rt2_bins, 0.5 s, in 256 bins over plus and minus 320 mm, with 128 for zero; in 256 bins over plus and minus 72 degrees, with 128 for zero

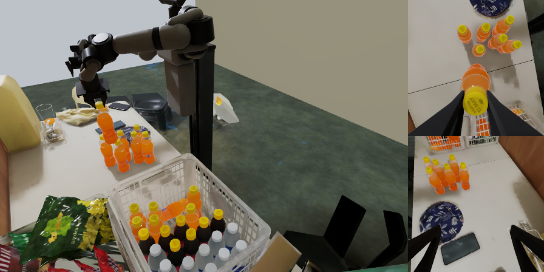R 421 -353 353, 22 80 -56, 96 -27 0, 89. L 454 153 388, -11 -31 -95, -97 24 4, 27. Base. Camera 578 999 772, -47 -68 -56, -82 57 0

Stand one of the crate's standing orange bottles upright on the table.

0 128 128 128 128 128 128 3 108 61 121 129 125 90 255 128 128 128
